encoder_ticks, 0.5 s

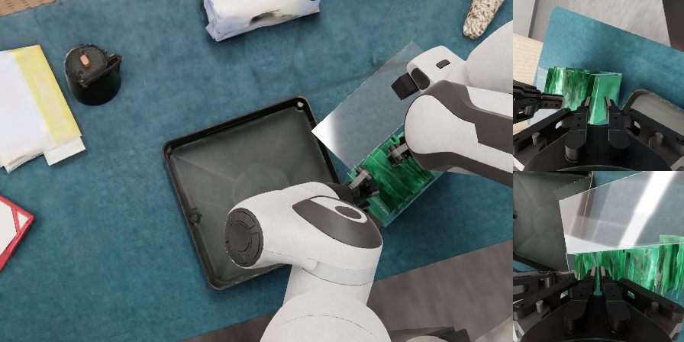R joints 34 -18 -53 -160 2 143 -80, 348 -298 119, -2 29 -96, 29 -91 -29, 6. L joints -101 22 42 -135 -124 154 156, 304 -229 90, 15 -65 -74, -46 62 -63, 21. Camera 142 1 1005, 27 -8 -96, -29 -96 0
2433,1840,1445,222,2072,3673,1132,6,897,2302,2526,512,641,3796,3818,21

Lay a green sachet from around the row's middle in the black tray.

2420,1877,1439,236,2050,3697,1132,16,897,2302,2526,512,641,3796,3818,21
